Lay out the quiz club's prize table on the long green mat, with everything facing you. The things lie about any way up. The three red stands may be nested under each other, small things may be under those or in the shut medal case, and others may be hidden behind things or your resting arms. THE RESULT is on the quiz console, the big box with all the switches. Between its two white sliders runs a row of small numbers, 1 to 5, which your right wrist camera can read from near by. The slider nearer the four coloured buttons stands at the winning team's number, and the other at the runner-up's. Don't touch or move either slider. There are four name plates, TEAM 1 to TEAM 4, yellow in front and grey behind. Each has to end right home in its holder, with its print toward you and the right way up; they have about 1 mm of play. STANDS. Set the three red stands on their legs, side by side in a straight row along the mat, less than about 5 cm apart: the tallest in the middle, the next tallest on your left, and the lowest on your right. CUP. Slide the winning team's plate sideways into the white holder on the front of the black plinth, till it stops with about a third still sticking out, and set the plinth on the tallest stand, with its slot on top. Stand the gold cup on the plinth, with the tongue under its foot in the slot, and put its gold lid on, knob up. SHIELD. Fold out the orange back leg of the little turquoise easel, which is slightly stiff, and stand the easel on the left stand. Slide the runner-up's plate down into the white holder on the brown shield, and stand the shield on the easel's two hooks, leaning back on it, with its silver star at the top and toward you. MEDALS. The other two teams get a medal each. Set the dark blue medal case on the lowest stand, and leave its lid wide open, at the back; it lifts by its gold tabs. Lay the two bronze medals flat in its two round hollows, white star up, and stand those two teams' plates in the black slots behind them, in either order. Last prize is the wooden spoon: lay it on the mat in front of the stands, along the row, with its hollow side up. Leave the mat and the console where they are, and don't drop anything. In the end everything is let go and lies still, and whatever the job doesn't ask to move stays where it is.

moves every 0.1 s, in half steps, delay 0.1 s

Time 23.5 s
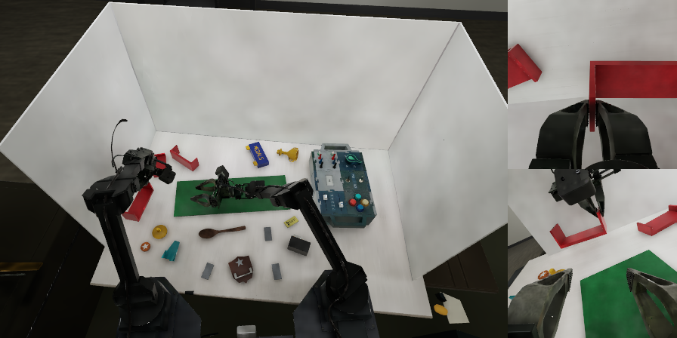C555 R442743392401514504509540591066 L391742401466594506518501598006

L498494501
hold
hold
hold
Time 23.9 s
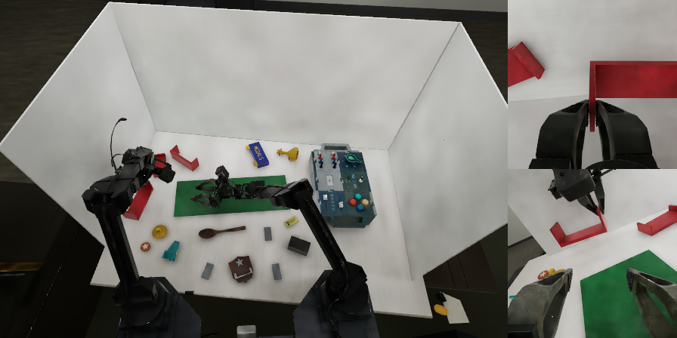C555 R442743392401514504509540591066 L390741401466594507518500598006

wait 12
R509472516500496507500 L503476510507500500495
R523448533498492514500 L506448521514502499495
R532428546497488520500 L513454530523502497495
R542422551499488518500 L516474538529502498495
R539430541501486517500 L518492537529500498495
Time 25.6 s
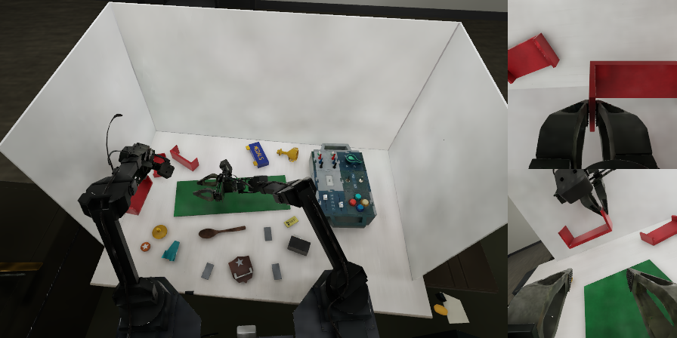C555 R446736396400507498501542591066 L391734405466593516518490598006

R543432533501484514500 L524498535529502495495
R547430532500484513500 L528496537529504495495
R547434532501484512500 L530496535528504494495
R554436531502484509500 L534496534530504492495
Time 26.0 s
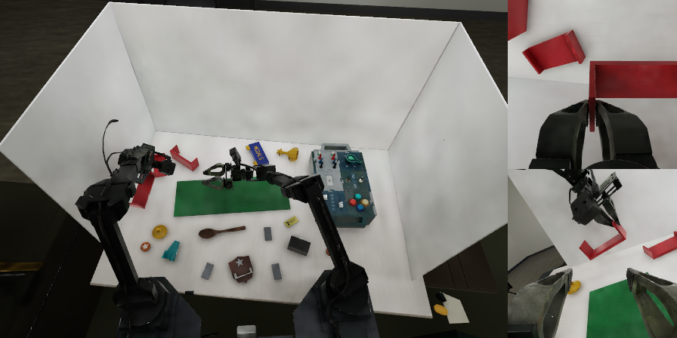C555 R454727401401499488489544589066 L393733411468589532517472595006

R562436528502482506500 L540494535530506490495
R559440525501482504500 L538494534528506491495
R564444521501482502500 L543492533527506489495
R570444519502482499500 L546490530529506488495
